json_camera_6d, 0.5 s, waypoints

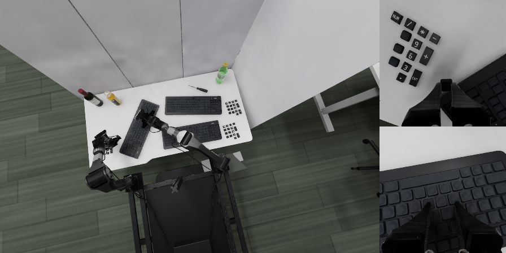R -334 -64 1246, -52 -15 84, 51 -84 16, 30. L -522 123 1164, -6 16 99, 79 -60 14, 13. Camera 1230, 0 -21 -98
{"right": {"position": [-0.334, -0.064, 1.246], "rotation": [-0.685, -0.516, -0.514, 0.512, -0.843, 0.165], "gripper": 0.030}, "left": {"position": [-0.522, 0.123, 1.164], "rotation": [-0.614, -0.784, 0.092, 0.787, -0.600, 0.142], "gripper": 0.013}}

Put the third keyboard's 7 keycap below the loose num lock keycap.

{"right": {"position": [-0.333, -0.056, 1.257], "rotation": [-0.692, -0.520, -0.500, 0.509, -0.843, 0.173], "gripper": 0.031}, "left": {"position": [-0.578, 0.120, 1.169], "rotation": [-0.896, -0.442, 0.052, 0.443, -0.877, 0.188], "gripper": 0.008}}
